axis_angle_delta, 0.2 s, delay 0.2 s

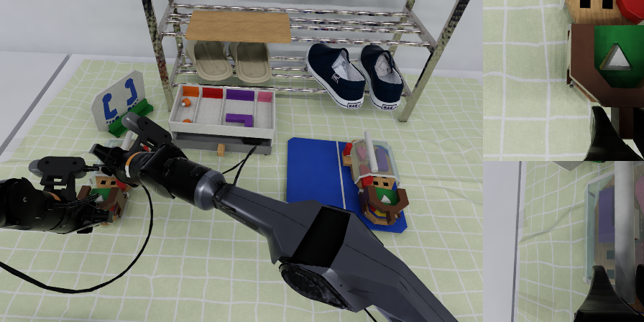R 372 283 73, 45 66 -60, 2 -68 -73, 25. L 261 308 51, 41 -2 -91, 1 -100 2, 23. Camera -20 18 579, 64 1 -77, 5 -100 2

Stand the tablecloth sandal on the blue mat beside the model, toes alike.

right position: 0.0 -6.7 3.1; rotation: -0.97 -0.23 0.04 5.7; gripper: 2.6
left position: 2.0 -0.3 5.5; rotation: -0.91 0.40 -0.01 8.3; gripper: 2.4
